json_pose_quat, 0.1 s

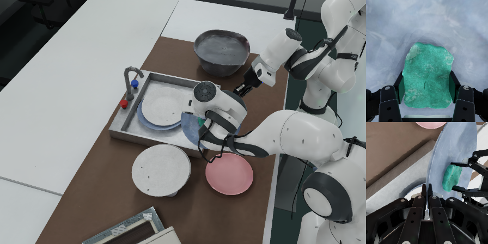R 367 -93 253, 46 30 -83, 36 80 49, 5. L 442 -16 207, 2 -45 -89, 76 -57 31, 57. Camera 301 799 1192, 19 -60 -77, -96 -29 0
{"right": {"position": [0.367, -0.093, 0.253], "rotation": [0.194, 0.238, 0.927, 0.214], "gripper": 0.005}, "left": {"position": [0.442, -0.016, 0.207], "rotation": [0.216, 0.883, 0.408, -0.089], "gripper": 0.057}}

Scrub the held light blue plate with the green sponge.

{"right": {"gripper": 0.000}, "left": {"position": [0.459, 0.015, 0.181], "rotation": [0.212, 0.886, 0.403, -0.085], "gripper": 0.017}}
